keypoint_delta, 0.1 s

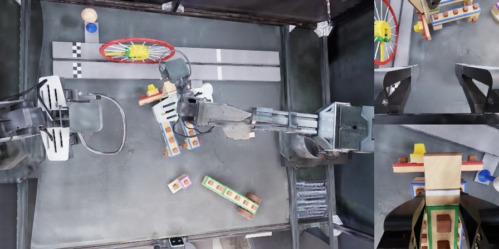R 166 749 116, -7 96 27, 94 -3 35, 30. L -47 624 60, 58 80 15, 12 10 -99, 49. Camera 870, 27 96 7, 96 -27 0

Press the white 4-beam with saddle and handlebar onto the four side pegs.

R493528506533500507477502483 L505498501497503494496503503
